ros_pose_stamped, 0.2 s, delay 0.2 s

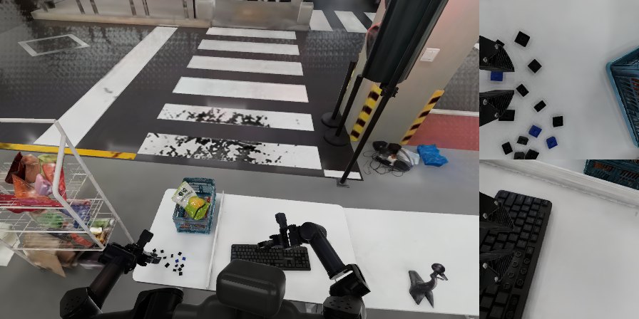R 449 -77 96, 11 54 -83, 27 -82 -50, 23. L 370 485 43, 32 -27 -91, -46 -88 10, 23. Camera -101 31 1332, 69 3 -72, 6 -100 2
right_pose: {position: {x: 0.4495, y: -0.0766, z: 0.0961}, orientation: {x: -0.950, y: -0.118, z: -0.091, w: 0.275}}
right_gripper: {position: 0.0231}
left_pose: {position: {x: 0.3701, y: 0.4846, z: 0.0433}, orientation: {x: 0.951, y: -0.220, z: 0.193, w: 0.098}}
left_gripper: {position: 0.0231}

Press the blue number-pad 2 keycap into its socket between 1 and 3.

right_pose: {position: {x: 0.4493, y: -0.0768, z: 0.0961}, orientation: {x: -0.950, y: -0.118, z: -0.091, w: 0.275}}
right_gripper: {position: 0.0237}
left_pose: {position: {x: 0.3705, y: 0.4892, z: 0.0315}, orientation: {x: 0.947, y: -0.266, z: 0.170, w: 0.051}}
left_gripper: {position: 0.0234}
